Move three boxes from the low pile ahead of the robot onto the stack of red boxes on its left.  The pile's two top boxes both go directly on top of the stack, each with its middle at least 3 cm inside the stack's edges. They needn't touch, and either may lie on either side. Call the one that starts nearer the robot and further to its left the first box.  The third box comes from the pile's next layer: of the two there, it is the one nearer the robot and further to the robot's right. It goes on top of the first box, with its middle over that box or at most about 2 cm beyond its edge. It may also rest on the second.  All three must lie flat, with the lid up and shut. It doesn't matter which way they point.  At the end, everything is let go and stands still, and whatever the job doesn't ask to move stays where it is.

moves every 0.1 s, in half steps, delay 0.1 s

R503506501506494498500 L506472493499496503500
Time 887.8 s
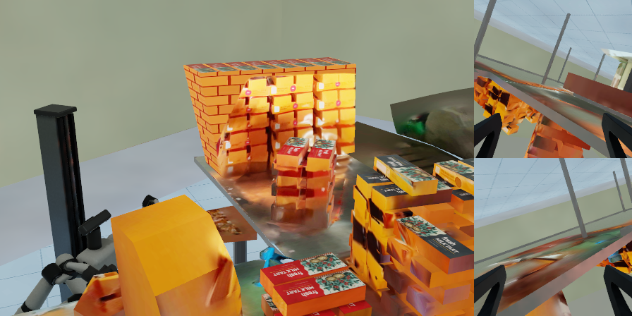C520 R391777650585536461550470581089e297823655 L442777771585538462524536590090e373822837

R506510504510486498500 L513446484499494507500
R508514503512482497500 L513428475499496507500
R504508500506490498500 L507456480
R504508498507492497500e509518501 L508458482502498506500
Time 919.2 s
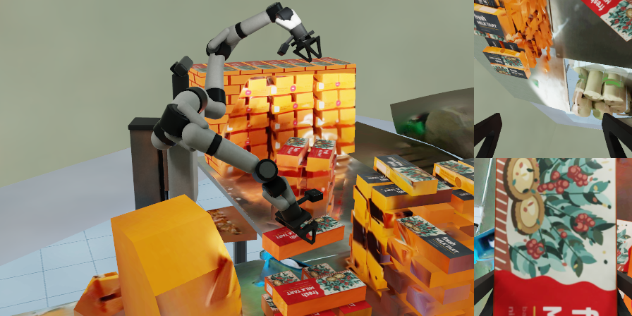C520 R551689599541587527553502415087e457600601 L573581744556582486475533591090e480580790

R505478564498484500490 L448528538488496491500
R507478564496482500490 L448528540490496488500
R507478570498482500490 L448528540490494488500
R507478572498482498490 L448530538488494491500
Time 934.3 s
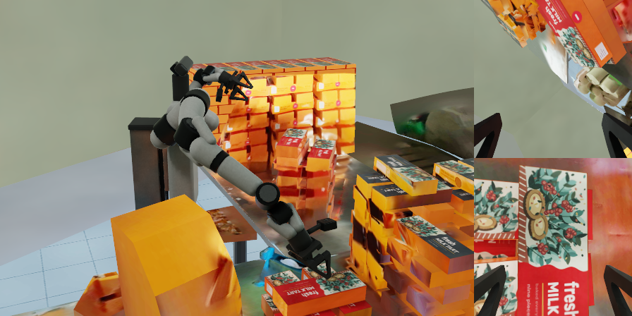C520 R557695557552585502536480409089e468610600 L514623784584547474481572567090e426668789

hold
hold
hold
R500514500
R502530500
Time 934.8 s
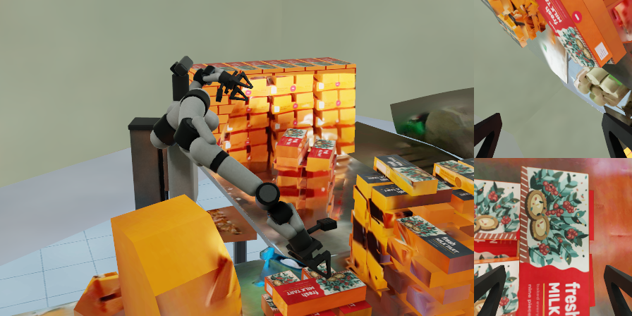C520 R557695556552585503536481409089e468611600 L514623784584547474481572567090e426668789

R500544500
R500544502
R500536500
R502530496
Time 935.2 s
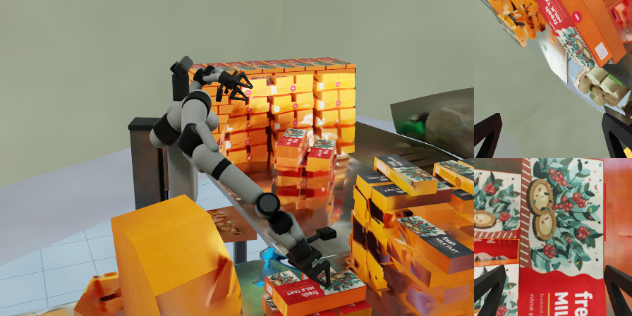C520 R557704557551586504537482409089e470615600 L514623784584547474481572567090e426668789

R506516488
R507504484
R507498480
R505500484
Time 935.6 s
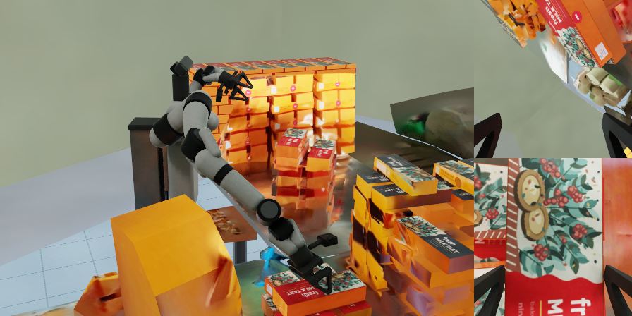C520 R558706554552585503536481409089e472618601 L514623784584547474481572567090e426668789

R504500490
R502504492514502505500
R502506492528502511500
R502510494526502509500
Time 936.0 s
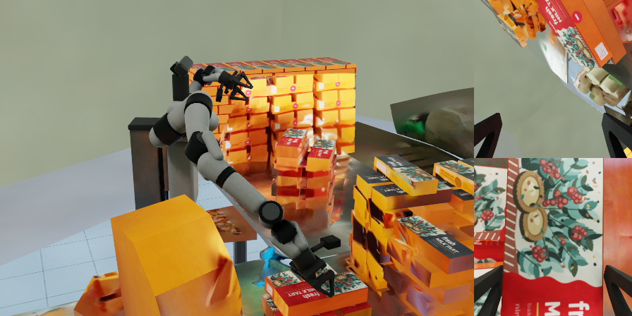C520 R559706552550586509537488408090e475621602 L514623784584547474481572567090e426668789

R500518502518502507500
R498518506508500506500
R498510506
hold
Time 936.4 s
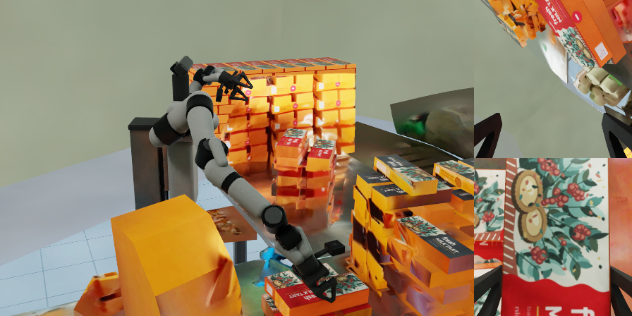C520 R560708552547586518537499407090e481626604 L514623784584547474481572567090e426668789

hold
hold
R498516500
R498532500
R498528504502500500460
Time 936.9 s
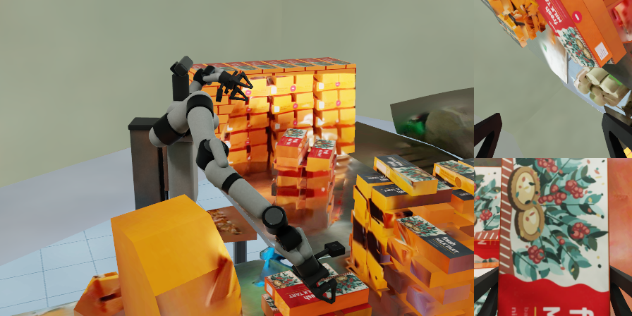C520 R559710551547587517536499407090e482627604 L514623784584547474481572567090e426668789

R498516506502500500460
R500506506500500500460
R500506506500500500460
R500504504502500500460
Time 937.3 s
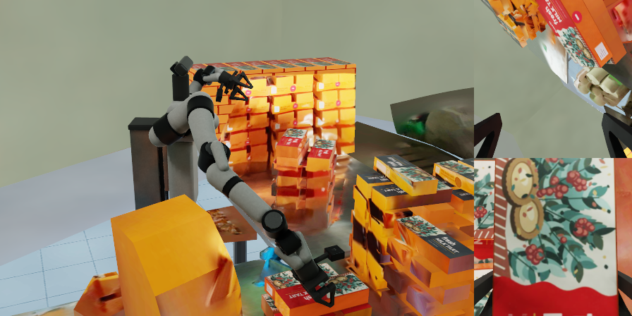C520 R559712551547587517536499407086e483629605 L514623784584547474481572567090e426668789

R498496502
R500490504
R500460502
R502432500
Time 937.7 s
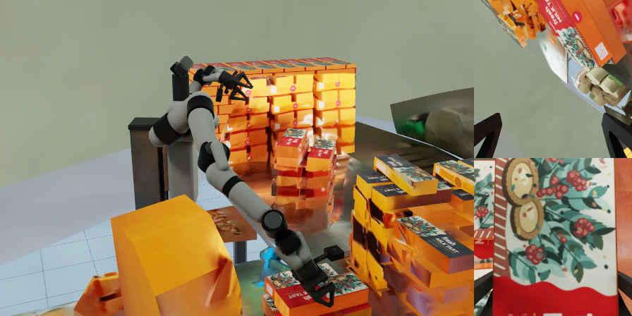C520 R558711553546587519537501407086e482627604 L514623784584547474481572567090e426668789

R508408494
R509388480496502494490
R509412480496504494490
R507450486498502494490
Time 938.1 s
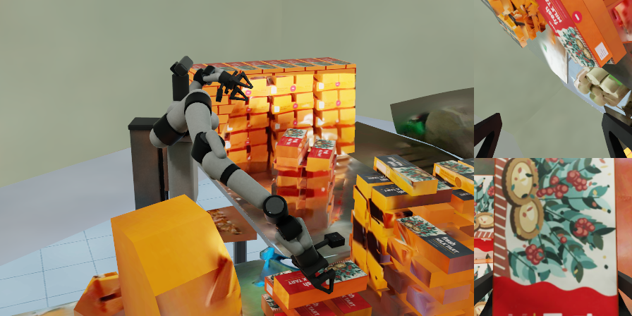C520 R559698553545587519537501407086e479620603 L514623784584547474481572567090e426668789

R504480496
R504486498
R506482496
R508476494
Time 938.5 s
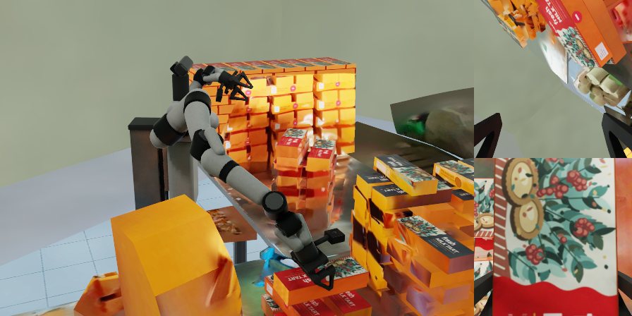C520 R558699553544588519537501407086e478619603 L514623784584547474481572567090e426668789

R508478496
R504484496
R502490498
R502496500
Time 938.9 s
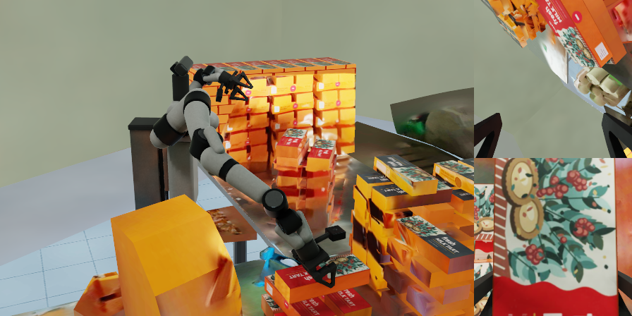C520 R559697552546587518536500407086e477617602 L514623784584547474481572567090e426668789

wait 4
R501490528500496500490
R500484558500490500490
R499476568498488500490
R492474554496490500490
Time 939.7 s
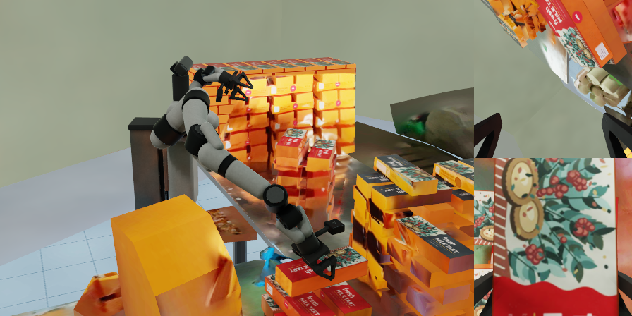C520 R560695564544587523544502410086e473613602 L514623784584547474481572567090e426668789

R492472550496492500490
R494474556498490500490
R497478560498490500490
R497478562498490500490
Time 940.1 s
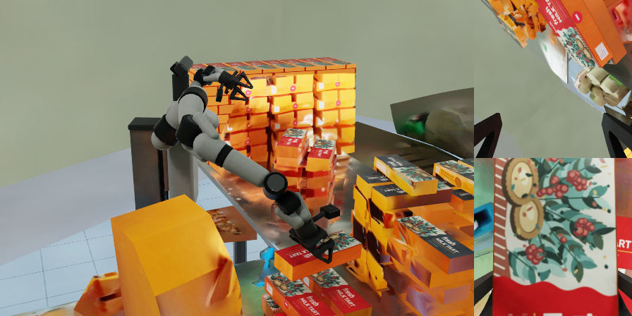C520 R559691577542587526551501414086e468607601 L514623784584547474481572567090e426668789

R495478560498490500490
R497476560498490500490
R497478560498490500490
R497480562500490498490
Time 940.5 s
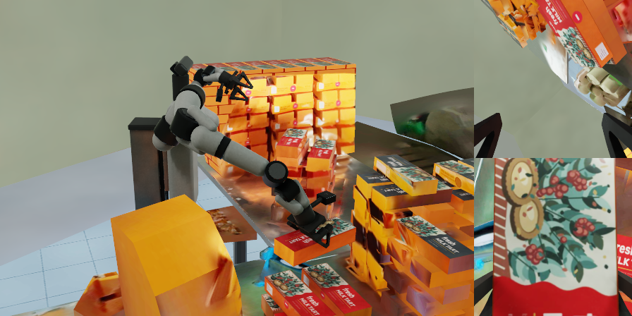C520 R559686591540587530558501419086e464602602 L514623784584547474481572567090e426668789

R497480562500490498490
R495482560498490500490
R497480562498490500490
R497480564498488500490
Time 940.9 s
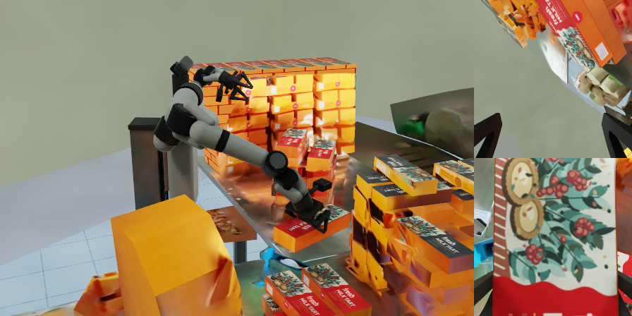C520 R558683605538586533565501424086e462599603 L514623784584547474481572567090e426668789

R497480564498488500490
R497482562498488500490
R499482562498488500490
R499484566498488500490
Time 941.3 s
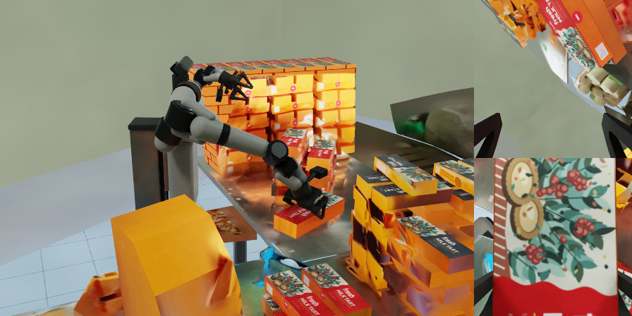C520 R557678618534586537571501430086e461597603 L514623784584547474481572567090e426668789

R501484568498488500490
R501486572498488500490
R501484574498488500490
R501484572500488500490
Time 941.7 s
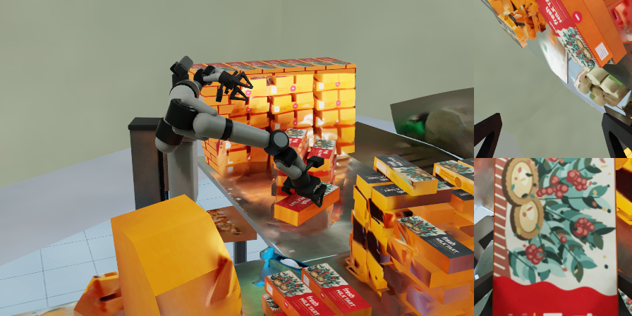C520 R557675631531587538577501436086e462596604 L514623784584547474481572567090e426668789

R503486574500488500490
R503488574500488500490
R505488574500488500490
R505486574500488500490
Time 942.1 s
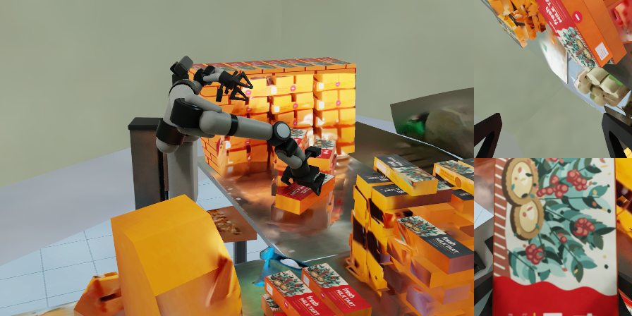C520 R558672643528587541581501442086e465596605 L514623784584547474481572567090e426668789

R509486574500490500490
R511484578500490498490
R513484578500490498490
R511486578500490500490
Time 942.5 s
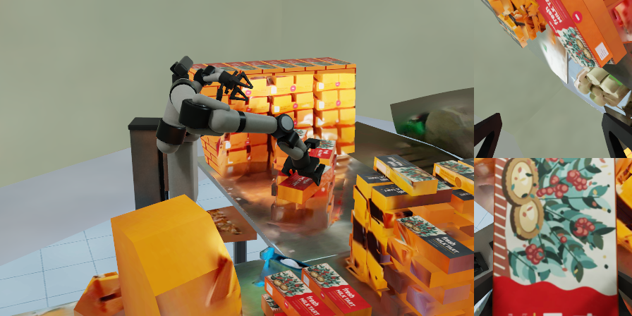C520 R559669659525587543585501448086e472597607 L514623784584547474481572567090e426668789

R513488576500490498490
R513488576500490498490
R515490573498492500490
R517488575500492500490e553520522
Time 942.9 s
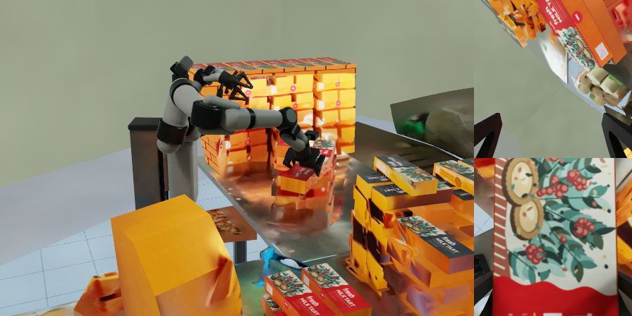C520 R561667672522587544588501453086e479598610 L514623784584547474481572567090e426668789

R521488575500494498490e553522524
R519496573500494500490
R515504573500494502490
R519498573500494500490
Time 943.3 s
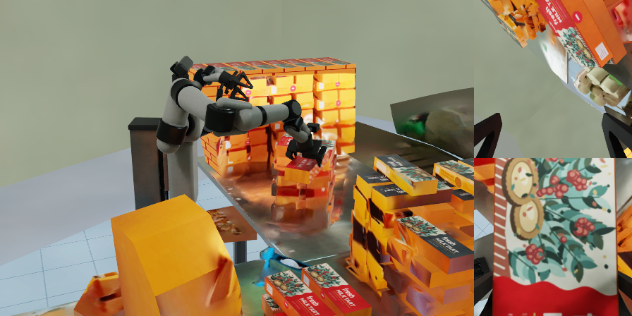C520 R565664688520587545591500458086e490602616 L514623784584547474481572567090e426668789

R521494573500494500490
R523496575
R525494577500496498490
R523494577500494498490
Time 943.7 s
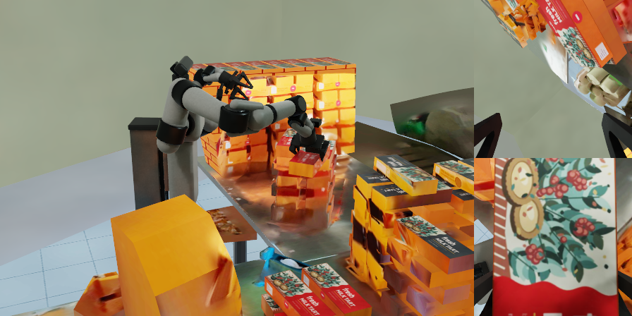C520 R569664701519587546592501461086e499605624 L514623784584547474481572567090e426668789

R521494575500494500490
R525494573500494498490
R525492575500494498490
R521494577500494500490
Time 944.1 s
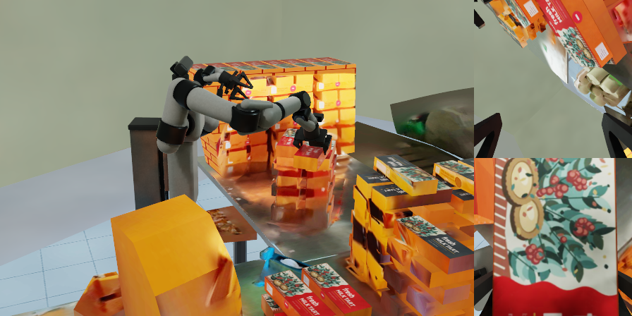C520 R573663713518587547593500463086e506606634 L514623784584547474481572567090e426668789

R519494577500494500490
R519492577500494498490
R519494577500494500490
R519494577500492500490
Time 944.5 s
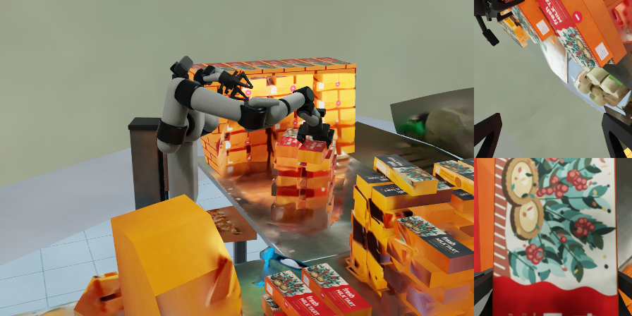C520 R578662729517587547594500466086e512607648 L514623784584547474481572567090e426668789

R519494577498492500490
R519492579500494500490
R517494577502494498490
R513500572502492498490
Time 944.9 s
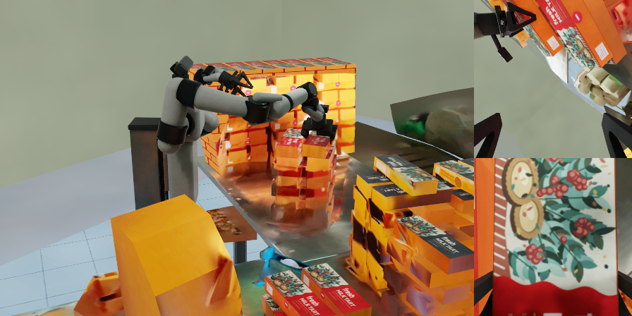C520 R583661742515587547595500469086e515607662 L514623784584547474481572567090e426668789

R506504546
R503514532
R505520528
R505524524
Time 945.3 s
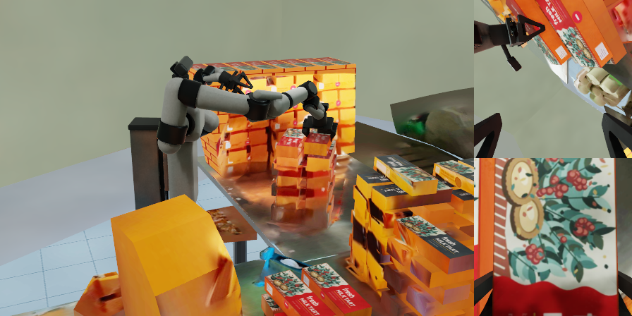C520 R585663748515587547596500470086e515607670 L514623784584547474481572567090e426668789

R501524520
R501522514
R500522510
R500518506
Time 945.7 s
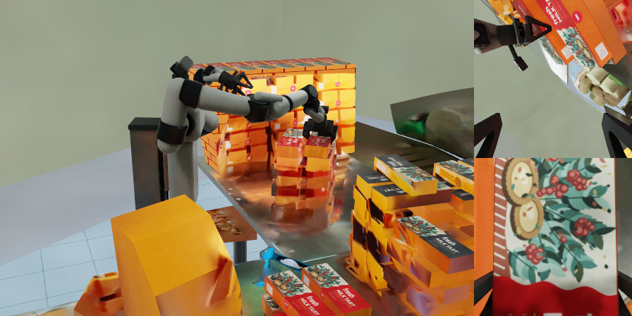C520 R585666751514587548596501471086e516609672 L514623784584547474481572567090e426668789

R500518506
R502518506
R500518508
R500516506
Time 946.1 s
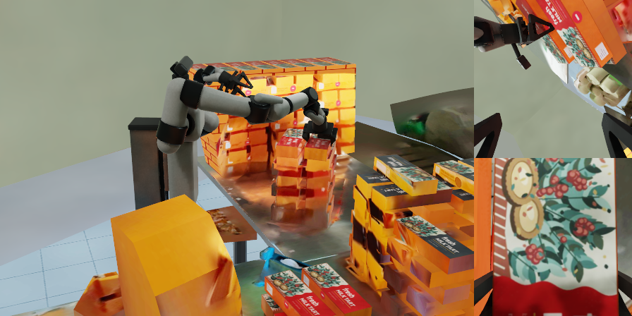C520 R585669751513587548596501471086e516610673 L514623784584547474481572567090e426668789

R500512506
R502510504
R502508504
R502506504
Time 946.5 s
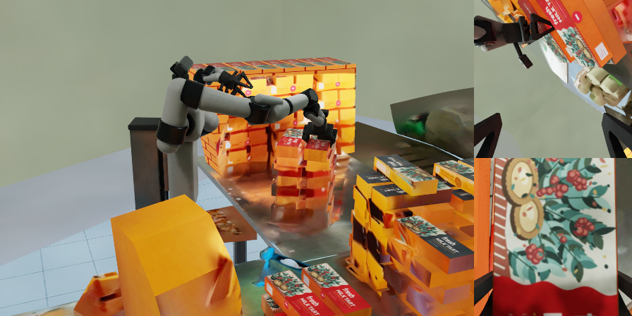C520 R585670752513587548596501471086e516611673 L514623784584547474481572567090e426668789

R500506504
R500506504
R500504502
hold
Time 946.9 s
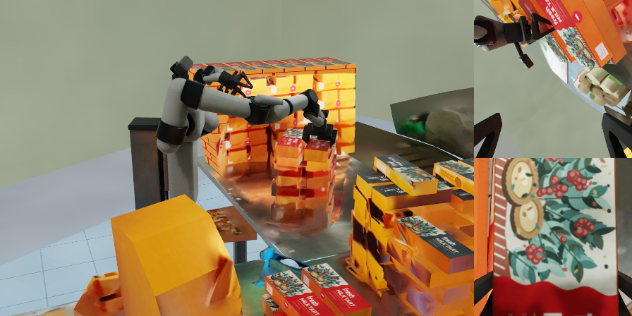C520 R585670752514587548596501471086e516611674 L514623784584547474481572567090e426668789

hold
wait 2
R500498500500500500514
hold
hold
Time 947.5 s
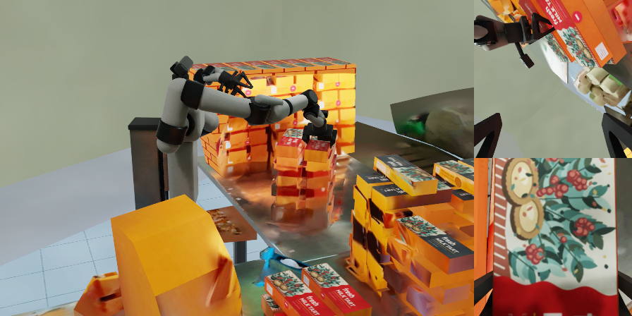C520 R585670752514587548596500472087e516612674 L514623784584547474481572567090e426668789

hold
hold
hold
hold
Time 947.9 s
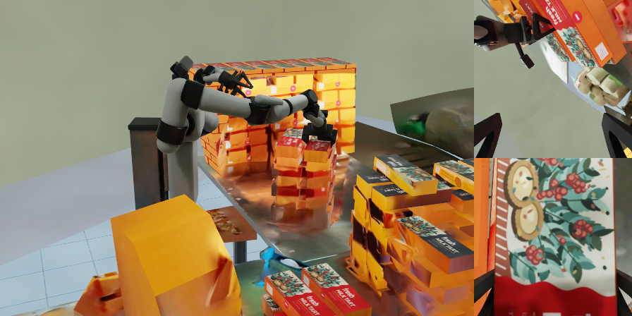C520 R585670752514587548596500472089e516610674 L514623784584547474481572567090e426668789

R500466498
R500432498
R498418490498498500500
R493428482
R484466455494496500500
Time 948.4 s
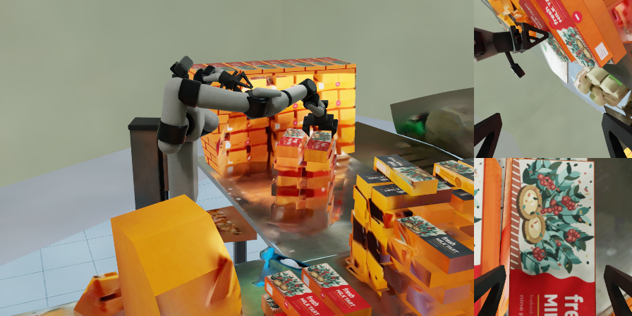C520 R585657752515587547596497473089e514605672 L514623784584547474481572567090e426668789

R479490433490494500500
R479506419488494500500
R481506415488494500500
R477502419488494500500
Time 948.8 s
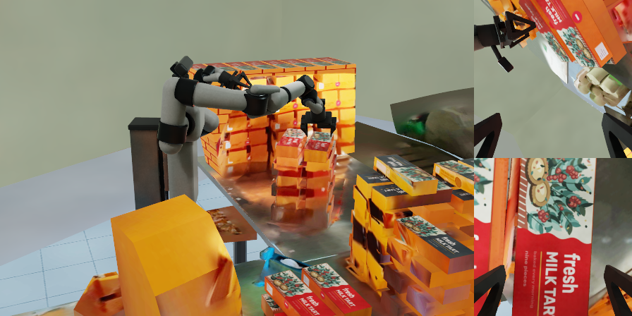C520 R581657739515590542597494479089e513601662 L514623784584547474481572567090e426668789

R475500423488492500500
R475502423490492500500
R475502423490492498500
R475502423490492498500
